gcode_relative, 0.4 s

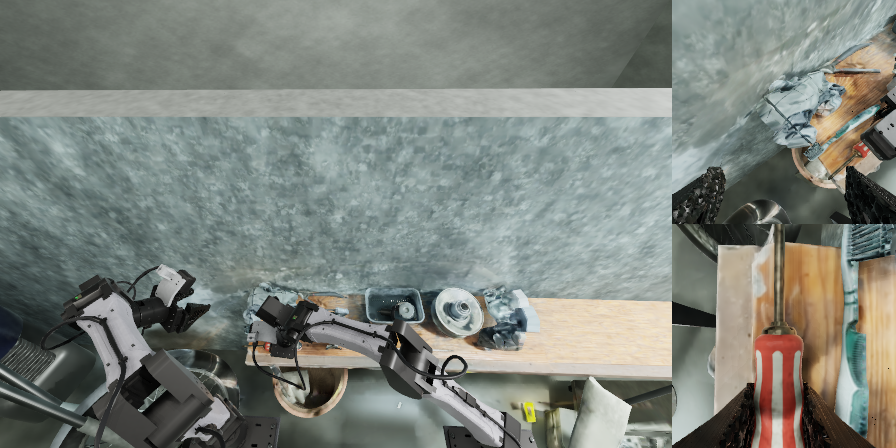R 213 242 23, 5 41 -91, 100 2 7, 27. L 243 418 226, 61 -44 -67, -58 -81 0, 71. Camera -88 40 869, 68 5 -73, 4 -100 -2

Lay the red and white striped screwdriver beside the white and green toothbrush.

T1 G91 G1 X-0.4 Y-0.2 Z-0.9 A-0.1 B0.2 C-0.2 S0.0
T2 G91 G1 X0.0 Y0.0 Z0.0 A0.0 B0.0 C0.0 S72.3
